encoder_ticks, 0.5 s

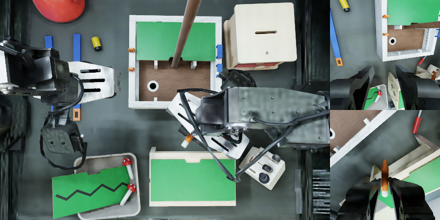R joints -2 2 5 13 75 124, -40 -68 190, -21 11 -97, -60 -80 4, 11. L joints 10 -11 16 -3 67 100, 62 108 221, 0 -31 -95, -1 -95 31, 37. Camera -2 3 701, 3 -3 -100, 0 -100 3
2020,2074,2110,2196,2898,3455,11,2158,1920,2226,2013,2808,3189,37

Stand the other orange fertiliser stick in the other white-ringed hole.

2017,2070,2102,2199,2895,3455,0,2076,1916,2220,2045,2804,3174,38
